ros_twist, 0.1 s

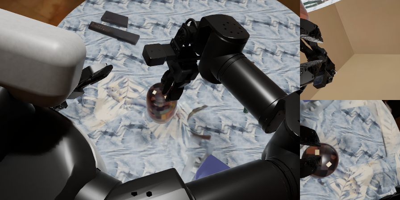R 413 -95 167, -21 20 -96, 68 74 0, 22. L 392 96 223, 63 -64 43, -54 4 84, 40. Camera -34 -266 967, 44 23 -87, 45 -89 0

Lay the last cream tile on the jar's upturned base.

right_twist: {linear: {x: 0.003, y: -0.001, z: 0.022}, angular: {x: 0.02, y: -0.01, z: -0.01}}
right_gripper: {position: 0.022}
left_twist: {linear: {x: 0.000, y: 0.000, z: 0.000}, angular: {x: 0.00, y: 0.00, z: 0.00}}
left_gripper: {position: 0.040}
